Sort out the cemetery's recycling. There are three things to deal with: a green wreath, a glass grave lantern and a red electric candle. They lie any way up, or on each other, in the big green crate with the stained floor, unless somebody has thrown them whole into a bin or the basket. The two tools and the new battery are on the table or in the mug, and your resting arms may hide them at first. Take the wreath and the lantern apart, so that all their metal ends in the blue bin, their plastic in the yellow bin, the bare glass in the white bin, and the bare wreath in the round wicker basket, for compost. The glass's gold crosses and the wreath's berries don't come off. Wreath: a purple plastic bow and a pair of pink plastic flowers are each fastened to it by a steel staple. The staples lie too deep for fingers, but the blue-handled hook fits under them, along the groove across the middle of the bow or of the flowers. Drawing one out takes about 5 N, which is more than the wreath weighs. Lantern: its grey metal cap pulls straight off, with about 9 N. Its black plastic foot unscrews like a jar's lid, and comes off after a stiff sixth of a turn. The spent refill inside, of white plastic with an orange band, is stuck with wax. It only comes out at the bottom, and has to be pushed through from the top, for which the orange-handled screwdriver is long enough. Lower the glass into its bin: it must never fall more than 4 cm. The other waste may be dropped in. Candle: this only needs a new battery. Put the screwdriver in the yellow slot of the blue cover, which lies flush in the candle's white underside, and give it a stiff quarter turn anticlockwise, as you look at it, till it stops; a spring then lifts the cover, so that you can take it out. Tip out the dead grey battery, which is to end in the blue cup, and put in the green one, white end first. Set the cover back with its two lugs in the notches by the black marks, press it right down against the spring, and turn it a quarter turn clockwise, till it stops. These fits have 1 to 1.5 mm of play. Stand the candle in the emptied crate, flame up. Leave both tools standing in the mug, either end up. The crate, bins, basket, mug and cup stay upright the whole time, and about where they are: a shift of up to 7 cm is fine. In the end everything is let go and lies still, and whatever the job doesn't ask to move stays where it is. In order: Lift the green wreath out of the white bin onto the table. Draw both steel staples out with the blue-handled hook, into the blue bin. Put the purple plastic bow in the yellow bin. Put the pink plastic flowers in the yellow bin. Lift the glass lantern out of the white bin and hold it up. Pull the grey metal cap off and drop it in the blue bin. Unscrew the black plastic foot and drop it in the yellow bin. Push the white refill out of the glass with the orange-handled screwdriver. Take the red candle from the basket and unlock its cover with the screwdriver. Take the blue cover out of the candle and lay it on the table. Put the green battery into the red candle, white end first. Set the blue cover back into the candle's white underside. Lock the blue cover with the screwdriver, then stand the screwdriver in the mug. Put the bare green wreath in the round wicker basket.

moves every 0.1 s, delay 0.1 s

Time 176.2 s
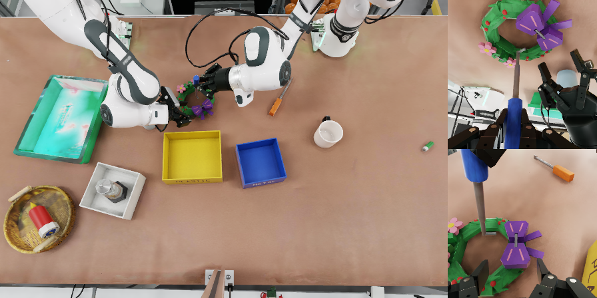C571 R465745375562568539553501415066e377612414 L472715386424559528475513404020e589605434

R510505503 L499512496
R509505503 L499512496
R510505503 L499512496
R510505503 L499513495
R510504502 L498512495
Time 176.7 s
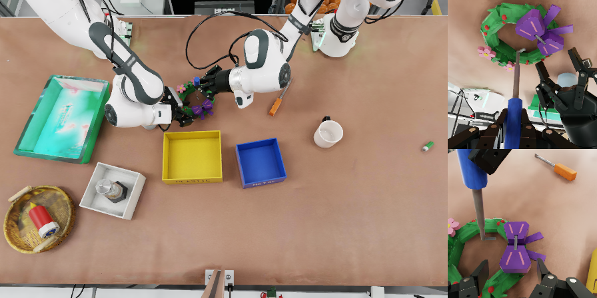C571 R467747376562568540553501415066e378613412 L472718387424559528475513404020e588606433

R510505503 L498510495
R510505503 L498507495
R509504503 L498505494
R508503502 L497504494
R506501500 L497504494
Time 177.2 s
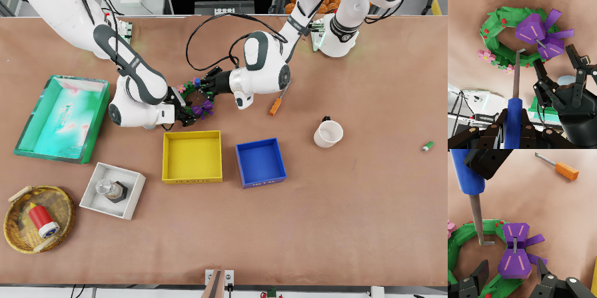C571 R469750378562568540553501415066e379614411 L472719387424559528475513404020e588607433

R505499499 L497504494
R504499499 L497504494
R504498499 L497504494
R503499500 L497504495
R503499500 L497503496
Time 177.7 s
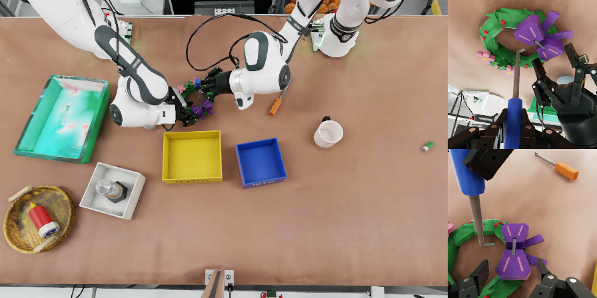C571 R470750377562568540553501415066e380615411 L473720386424559528475513404020e588607433

R503499500 L496501497
R503499500 L496500498
R503499500 L495499498
R502499500 L495499498
L495500498
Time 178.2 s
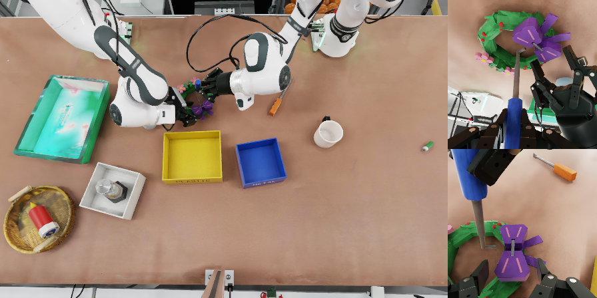C571 R470750377563567539552500415066e380615411 L473721386424559527475513404020e587607432

L496500498
L496500499
L496500499
L496500499
L496500499
L496500499
L496500499
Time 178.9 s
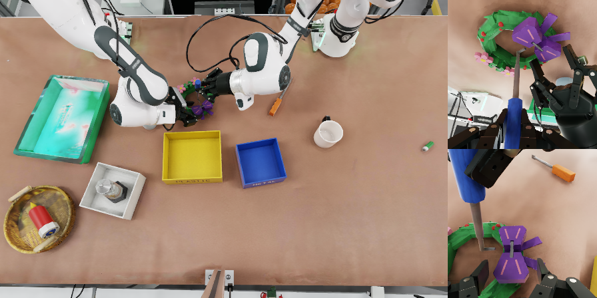C571 R471749377564567539552500414066e380615411 L473721386424559527475513404020e587607432

L497500498
L498500498
hold
hold
hold
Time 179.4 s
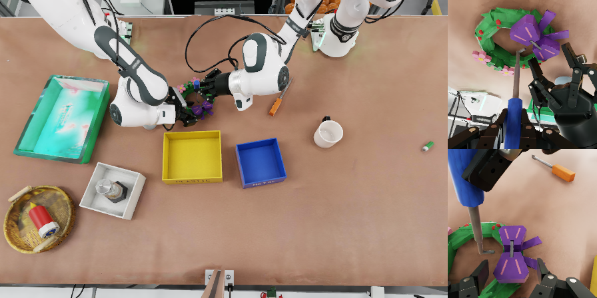C571 R471749377564567539552500414066e380615411 L472721385424559527476512404020e587608432

hold
hold
R500500501500500500460 L502500499
R500500501500500500460 L503501498
R500500501500500500460 L504501497499501500490
R500500501500500500460 L504502496
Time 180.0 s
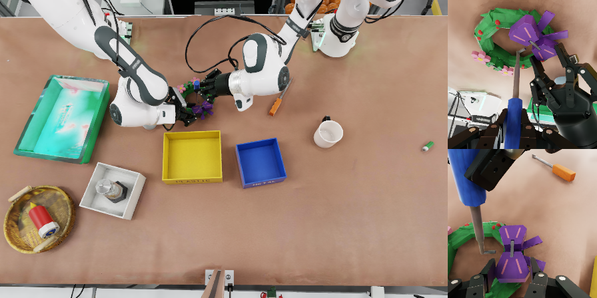C571 R470750377563567539552500414047e380615411 L472721385424559527476512404020e587608432

R500499501500500500460 L505502495
R500499501500500500460 L506502494
R500499501500500500460 L507501493
L507500492
L507500492
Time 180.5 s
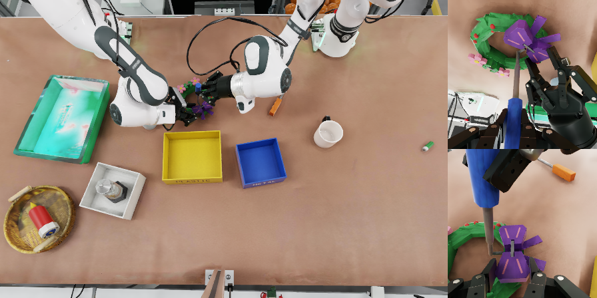C571 R470750377563567539552500414046e380615411 L473721382423559525477511403020e587608431

L508500493
L508500492500503499490
L508500492500503498490
L507500494500503498490
L507500494500503499490
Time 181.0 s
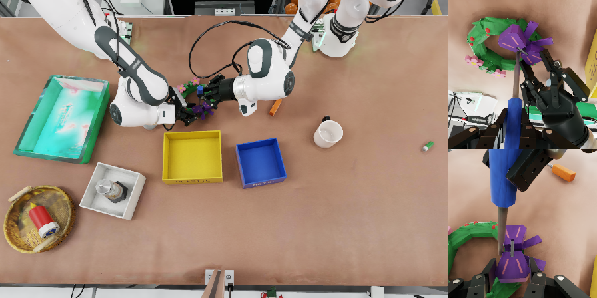C571 R470750377564567539552500414046e380615411 L475721379423559525477511403020e588608430

L507501493501503499490
L507501493
L507501494
L505500496
L504500498
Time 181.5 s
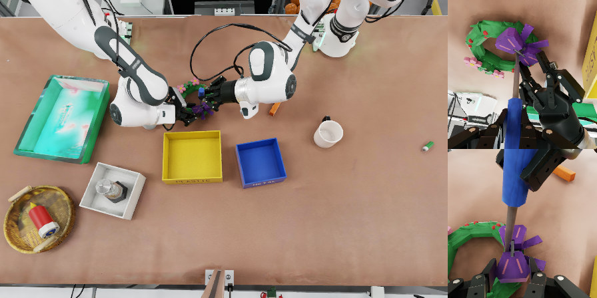C571 R470750377564567539552500414046e380615411 L476721377423559526476511403020e588608429

L503500500
L503500500
L503500500
L503500500
L503500500
L503500500
L502501501
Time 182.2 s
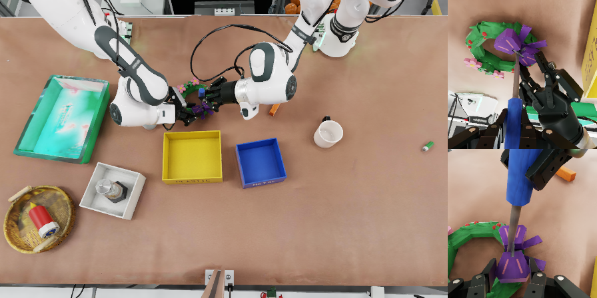C571 R470750378563567539552500414046e380614411 L476721377424559527475511404020e588608429

L502501501
L501502500
hold
hold
hold
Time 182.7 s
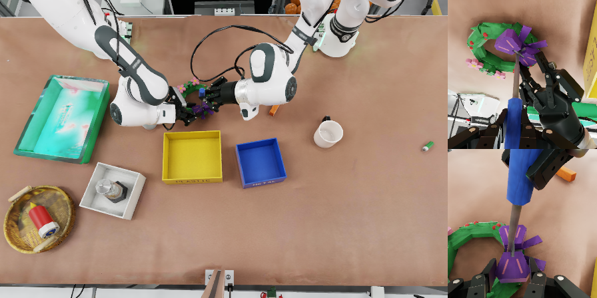C571 R471750378563567539552500414046e380614411 L477721377424559528474511404020e588609429

L500500502498499497490
L498499504496499496490
L497498506494499496490
L496496507492499495490
L498494508492499495490
L499492509492498495490
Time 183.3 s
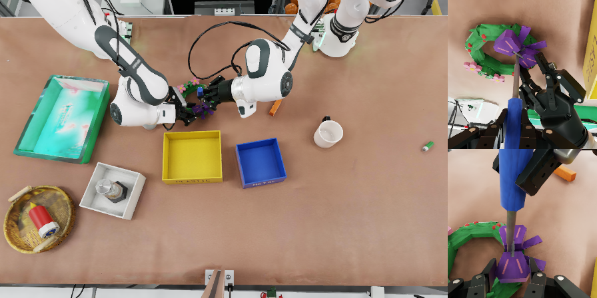C571 R470750378563567539552500414046e380614411 L475722378427563525474508404020e587608430

L500490509492498496490
L501488509491498496490
L503485509492499496490
L503481509492499497490
L504476509493499497490
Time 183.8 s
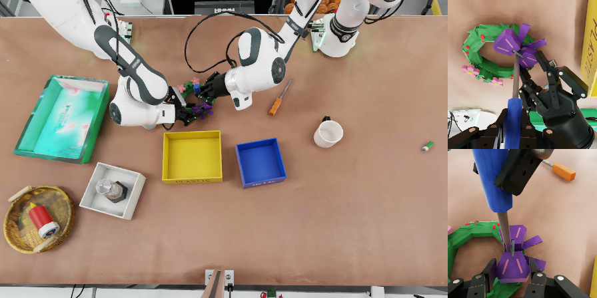C571 R470750377563567538551500414046e380614411 L473721380431570520474501404020e586607434

L504472509493498498490
L505470509493498498490
L505466509493498499490
R500503500 L504463508494498499490
R499504500 L505462508494499499490
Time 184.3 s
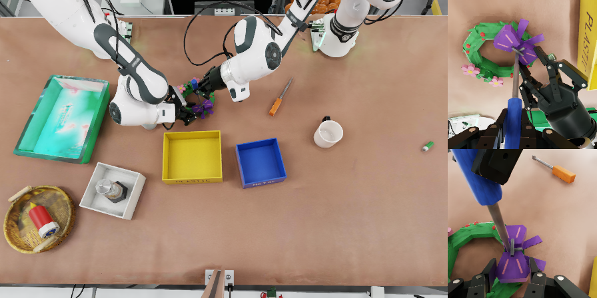C571 R471749378563567538552500415046e380614412 L471717382435574515474496404020e587605438

R499504500 L505462508494499499490
R500504499 L507467510494499498490
R500503498 L509478510496499499490
R500503498 L510488510497499499490
R500503497 L512495509
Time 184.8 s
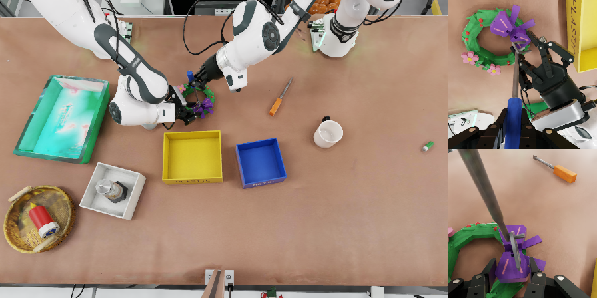C571 R470749378563567539552500415046e380614412 L469706383435576510473491404020e591602442

R500503497 L512498507
R500503497 L512497507
R500503497 L511496507
R500503497 L511496507
R500503497 L511496507
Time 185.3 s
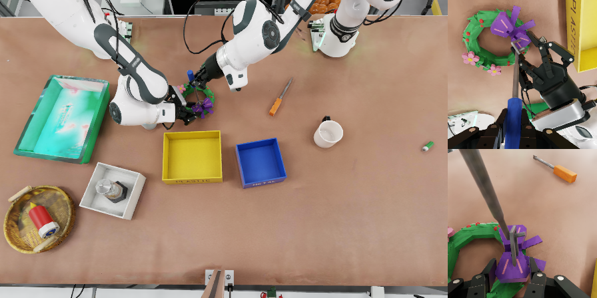C571 R470749378563567539552500415046e380614412 L470707383436576510473490404020e591602442

R500503497 L511496507
R500503497 L511495507
R500502497 L510495508
R501502497 L509495508
R501501497 L508495507
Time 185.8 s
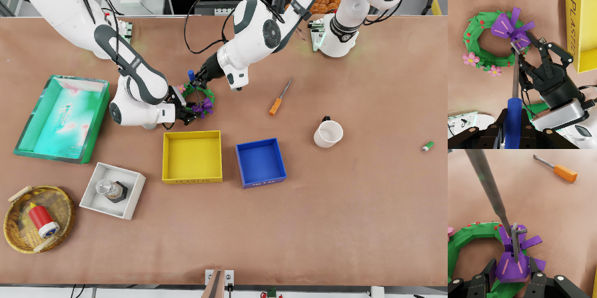C571 R470749378563567539552501414046e380614412 L470706383436576510474490404020e591601442

R502500497 L508496506
R502500497 L508497505
R502500496 L507497505
R502500496 L505497504
R502500496 L504497504
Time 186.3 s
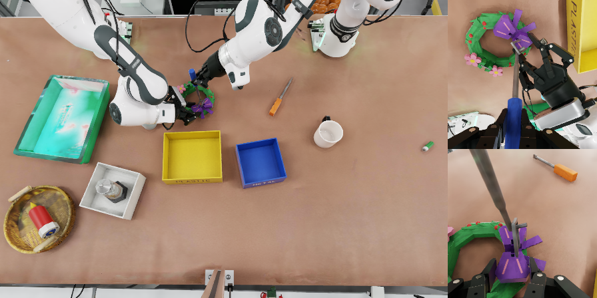C571 R470750378563567539552501414046e380614411 L471706384436576509474490404020e592601443

R502500496 L504498504
R502500496 L504498504
R501500497 L504498504
R501500498 L504497503
L504497503
L503497503
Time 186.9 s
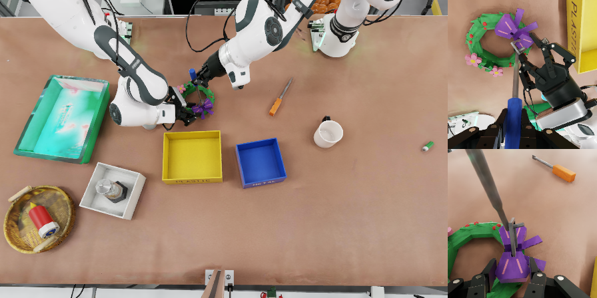C571 R470749378564567539552500414046e380614411 L472706384436576509474489404020e592601443

L503498503
L502499503
L502499503
L502499502
L506485497500498500490
L510471492500497500490
L510469492500497500490
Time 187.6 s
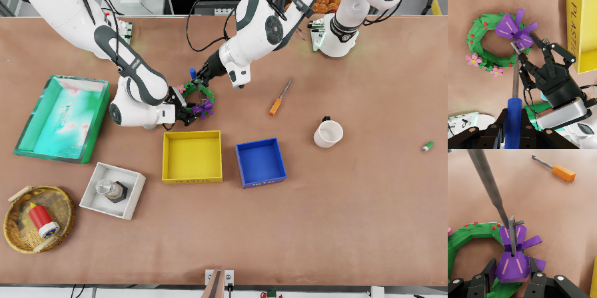C571 R471749377564567539552500414046e380614411 L472705384436577508475489404020e593600444

L518476484501495501490
L525488478501494501490
L532498472502492500490
L534501467502491500490
L534500466502491500490
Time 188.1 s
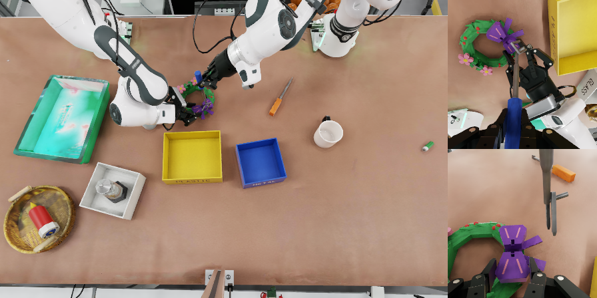C571 R471749377564567539552500414046e380614411 L479698375436576502483489402020e598598445

L532498466501491501490
R495494497 L531497467501491501490
R490487494 L531496466501490501490
R486481492 L530496466501490502490
R482470489 L530497466501490502490
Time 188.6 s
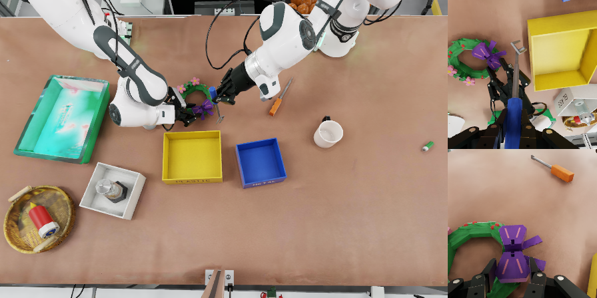C571 R470749376564567538551500414046e379614411 L491699360436577495495489401020e601597443

R479460488 L530497465500490502490
R479454488 L529497466500489502490
R483449487500501503490 L529497465501489502490
R488447486500502504490 L529497465501489502490
R493448486500502504490 L528497465501490502490
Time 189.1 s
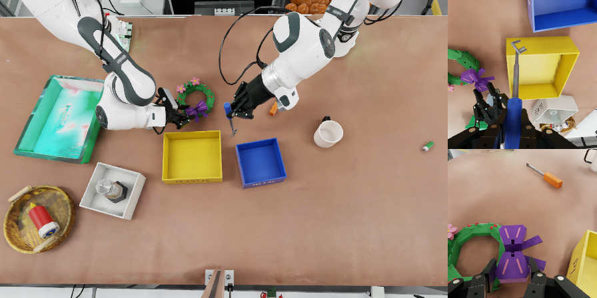C571 R465738369565567537551500414046e376610415 L503698346438577487507489401020e603597441

R495451482500503504490 L528497463500490502490
R495456478500504505490 L527497462500490502490
R495461475500504505490 L525498461500490503490
R495470469499505505490 L521499464502491504490
R496477463499506506490 L517500467503492506490
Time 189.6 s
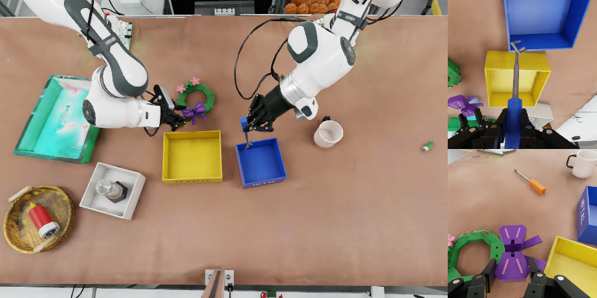C571 R465723359563570533546500411046e375606421 L515698334440577479519489403020e605597439

R497483461499506506490 L513501470503494508490
R498492458499506507490 L508503475504497510490
R501500456499506507490 L505505479505499512490
R503507455499507507490 L504506481505501513490
R504517454499507506490 L503506482505501513490
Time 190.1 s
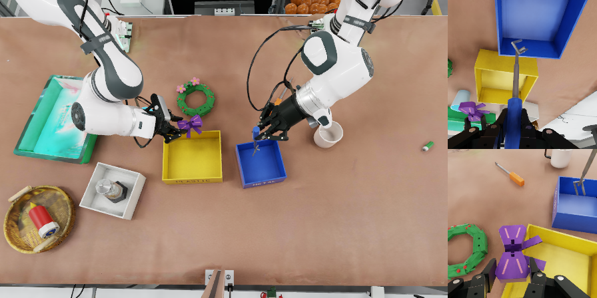C571 R463718344560576526538501408046e375607419 L523698327435573479528497404020e606598437

R504524454498507506490 L503506482504501514490
R504527457498507506490 L503505482504501514490
R504533463498506506490 L505505481505501516490
R505538469498505505490 L507506479506501518490
R505531478498503504490 L505504479504501515490
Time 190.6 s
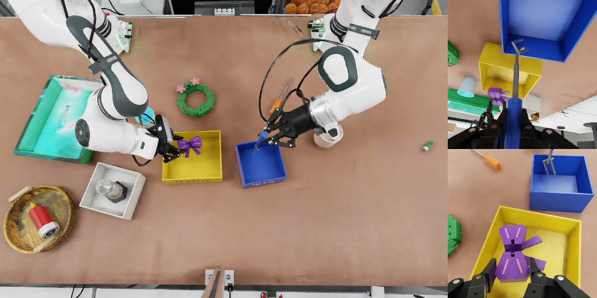C571 R462727329557580519530501405046e377615410 L527701326425564485528511405020e607599433

R505534486499502503490 L507505477504501517490
R504536492 L508505476505501519490
R503526495499500501520 L511506475507500523490
R503516497499500501520 L516508472508500525490
R503490497498499501520 L519509470509500526490
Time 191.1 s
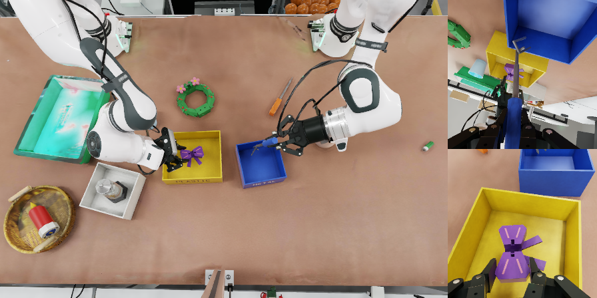C571 R463740325556581517527502404048e379622404 L533703323413548492524528407020e608603425

R503470498498498501515 L518508470508499526490
R502468499 L511506473505499520490
R501464504 L508505474504499518490
R499466507 L505502477503499516490
R498468508 L504500478503499516490
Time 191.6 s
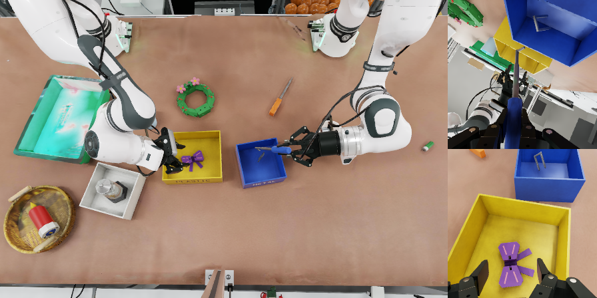C571 R464734323556581516528500404066e379621404 L541706318404527497515545412020e610611412

R497471508 L505500479502499515490
R497478508 L503500480501498512490
R496485508 L503500480502498512490
R496491507 L503499481502498512490
R495494507 L504498481502498513490
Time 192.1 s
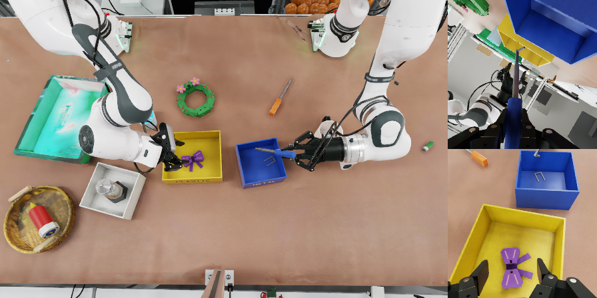C571 R464727323556581516528499404066e379618407 L544707316401516498510551415020e611616406

R495495507 L506499481503498513490
R495495507 L506500481503498513490
R496495507 L506500480503498513490
R496495507 L503499481502498511490
R496494507 L501498483501498508490
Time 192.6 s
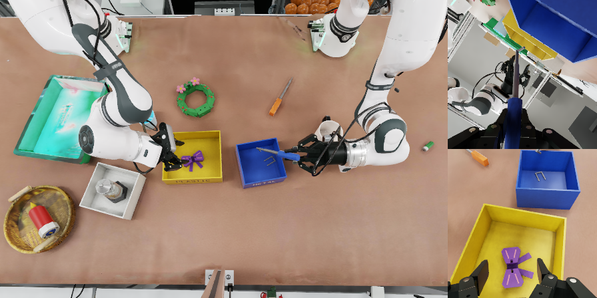C571 R464727323556581516528500404066e379618407 L547708315400506499504556417020e613621402

R497494506 L499497484500498507490
R497494506 L498495486499498506490
R496495506 L498495486499497506490
R496495506 L499495486499497505490
R496495506 L499496486499497505490
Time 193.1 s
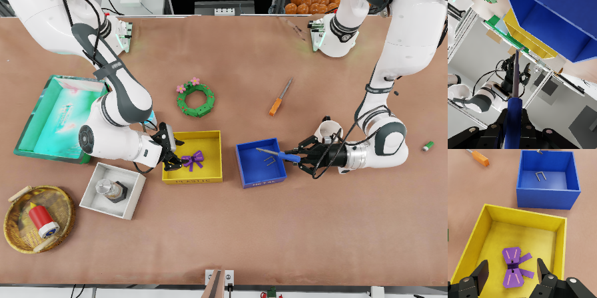C571 R464726323556581516528500404066e379618407 L547708314400504499503557418020e613623400

R497495506 L500496487499497505490
R497495506 L500496487499497505490
R497496505 L500496487499497505490
R497497505 L500496487499497505490
R497498505 L500496487499497505490
R497498505 L500498489499498505490
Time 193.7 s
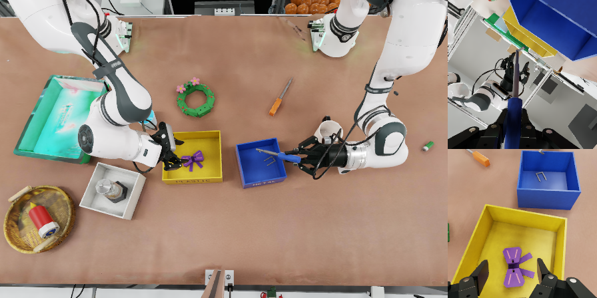C571 R464726323556581517528500404066e379617408 L547708313400503498504557418020e614623400

R497498505 L500499492499499503490
R497498505 L499501495
R498498505 L499500497
R498499504 L499499498
R499499503
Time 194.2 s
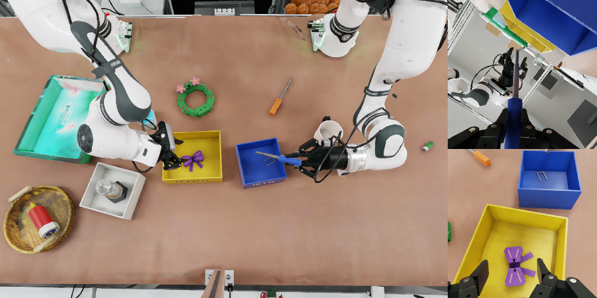C571 R463725324555582517528501404066e379617408 L547708311400501497503557418020e614624399

R500500502
hold
hold
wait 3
R495503514500499498500 L490500511499502498490
R490504528501498497500 L480500522498504496490
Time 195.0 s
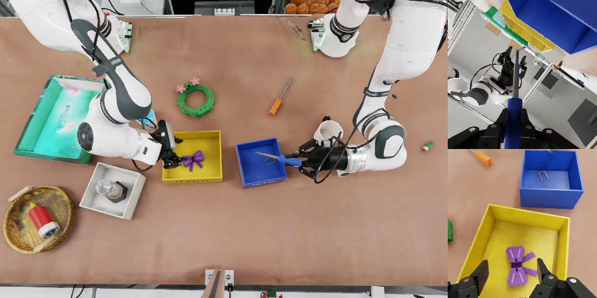C571 R463725325555582517528501404066e379616409 L547707310400500497503557418020e614624398

R486505539501496496500 L472500532498506494490
R484503544500496494500 L468501540498507492490
R485500546500496492500 L468502546498507490490
R485500546500496491500 L471500548498507489490
R486500547499496491500 L473499550498506488490
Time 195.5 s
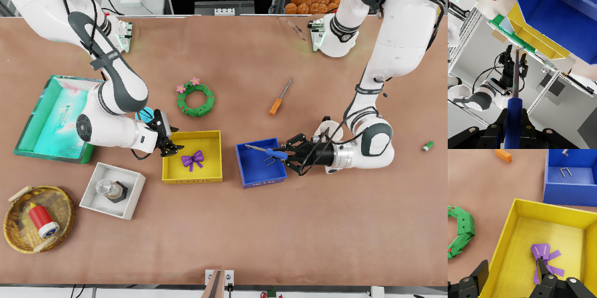C571 R458729339554581523534504406066e376611414 L536708318400502504498556417020e610623400

R486501546499496492500 L474498551497506488490
R487501545499496492500 L475498551496506488490
R487500544499496492500 L475499551496506489490
R487500544499497492500 L476499551495506489490
R488499544499497492500 L477500550495506489490
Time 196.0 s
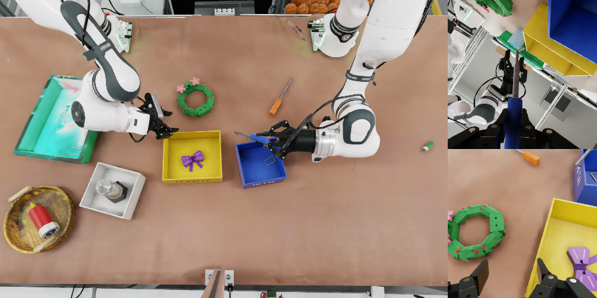C571 R451731357557577529540505408066e373605421 L523707331401511511497554416020e606617407

R488499544499496492500 L478500550495506489490
R488498545499496491500 L478500550494506489490
R488497544500496491500 L479500550494506489490
R488497544500496491500 L479500550493506489490
R488496544500496492500 L479500550493506489490
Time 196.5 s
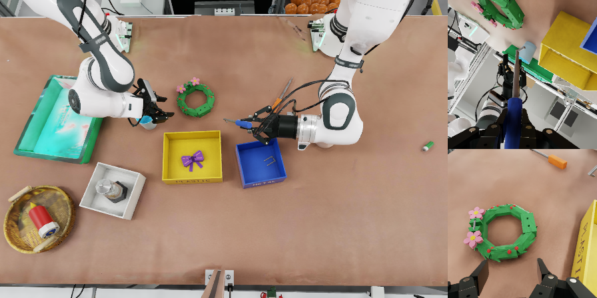C571 R445734374559573534546505411066e371601429 L511708344404520518495551414020e602611415

R489496543499496492500 L480500549493506489490
R493497540499497492500 L481500549492506489490
R496498538499497492500 L481500549492506490490
R498499534499498492500 L483500547492506490490
R507503525498499493500 L483500547492506491490
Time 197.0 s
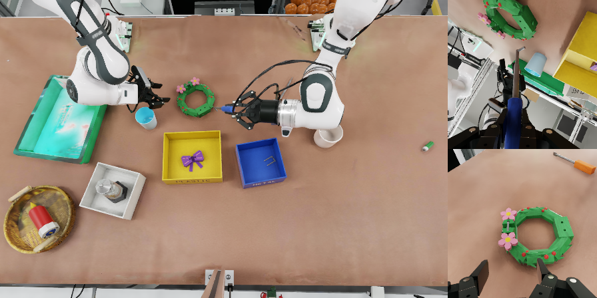C571 R439737391560569540551505414066e371598435 L498708358407530522493546411020e599607422

R514506517498500494500 L483500547491506491490
R519508510497500495500 L484500545491506491490
R518506502496501496500 L483500545490506491490
R515504497496501496500 L483499545490507491490
R513502494497501496500 L485499543490506491490
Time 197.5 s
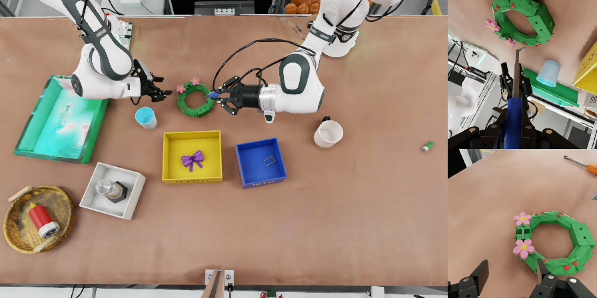C571 R440739399561568541553505415066e371597436 L486708372411538526490540409020e596605428

R512501493497501496500 L485499543490506492490
R512501493497501496500 L484500543490506492490
R512501493497501496500 L486500541490506492490
R512501493497501496500 L485500540489506492490
R512501493497501496500 L483499539489506493490
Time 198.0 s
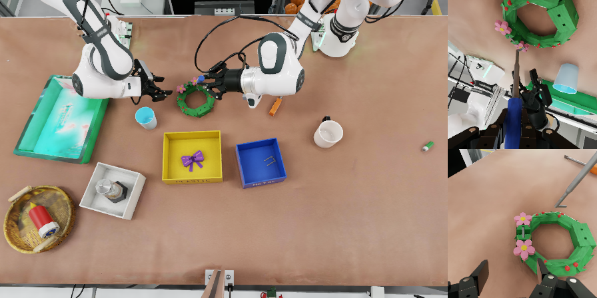C571 R441739399561568541553504415066e371597436 L475708386416545529485532406020e593603434

R510502494498501497500 L483497536489506493490
R507502495 L481496535488506494490
R504502496 L480496533488505495490
R503501495 L480496530489505495490
R503500495 L487497521490504496490
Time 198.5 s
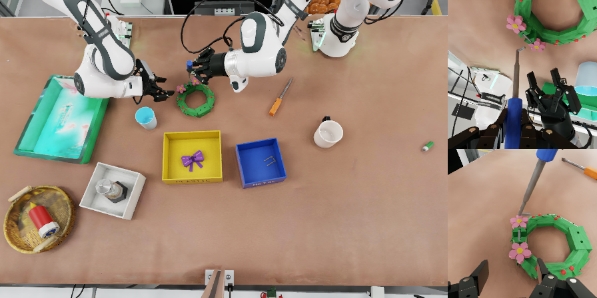C571 R443740399563567539552501415066e372598436 L465709401420552530480524405020e591603439

R503499495 L490497516491503496490
R503499495 L492498512492503496490
R503499495 L493499511492503496490
R503499495 L493500510493502497490
R503499495 L494500508494501497490
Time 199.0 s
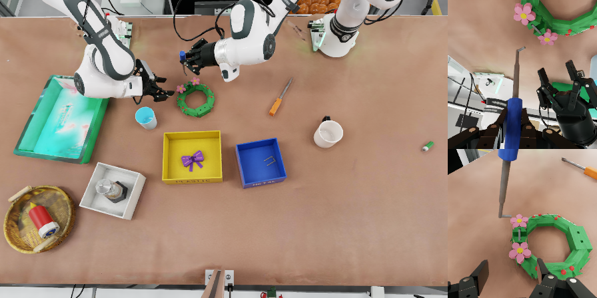C571 R443740399563567539552501415066e372598436 L459708408422555529476518404020e589603442

R503499495 L495501506494501497490
R503500496 L495501505495501497490
R502500497 L495502504495501497490
L495502504495501497490
L496503502495501496490
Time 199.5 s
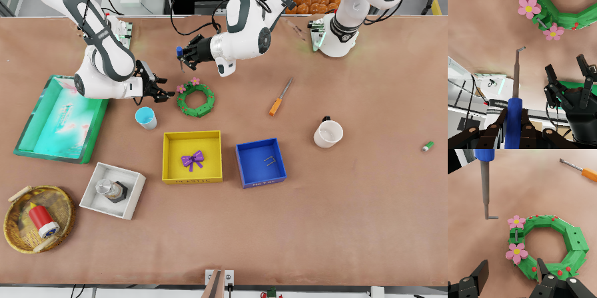C571 R443739398563567539552501415066e372598435 L457707412423556529475515404020e588603443

L497503500495500497490
L499503498496500497490
L500502497496500497490
L501502497497500497490
L501502497497500497490
